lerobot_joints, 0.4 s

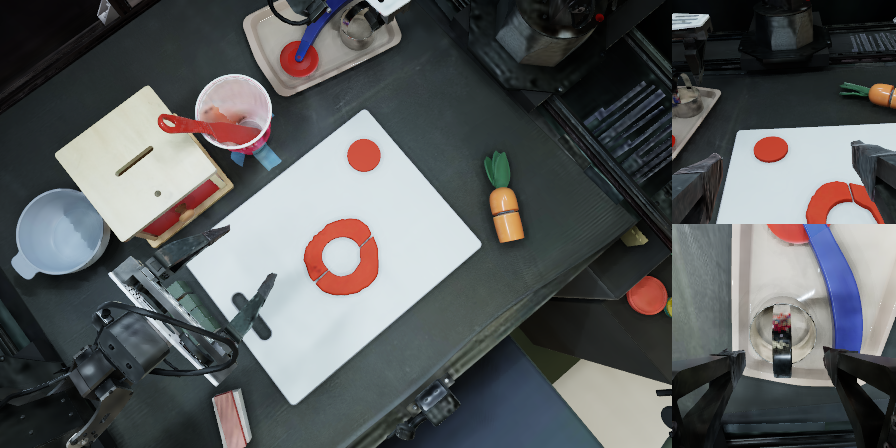R joints -43 -5 44 0 51 -37, 177 -275 62, 0 0 -100, 100 -9 0, 57. L joints -16 -11 60 -32 -46 24, -27 65 201, 10 -98 -15, -99 -9 -5, 62. Camera -110 11 693, 10 -9 -99, -63 -78 0
{"right_j1.pos": -42.7, "right_j2.pos": -5.1, "right_j3.pos": 43.6, "right_j4.pos": 0.4, "right_j5.pos": 51.0, "right_j6.pos": -36.9, "right_grip.pos": 91, "left_j1.pos": -15.8, "left_j2.pos": -11.1, "left_j3.pos": 59.9, "left_j4.pos": -31.7, "left_j5.pos": -46.3, "left_j6.pos": 23.6, "left_grip.pos": 100}

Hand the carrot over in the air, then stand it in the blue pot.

{"right_j1.pos": -41.4, "right_j2.pos": -10.9, "right_j3.pos": 41.4, "right_j4.pos": 0.4, "right_j5.pos": 59.9, "right_j6.pos": -36.0, "right_grip.pos": 93, "left_j1.pos": -15.8, "left_j2.pos": -11.1, "left_j3.pos": 59.9, "left_j4.pos": -31.7, "left_j5.pos": -46.3, "left_j6.pos": 23.6, "left_grip.pos": 100}
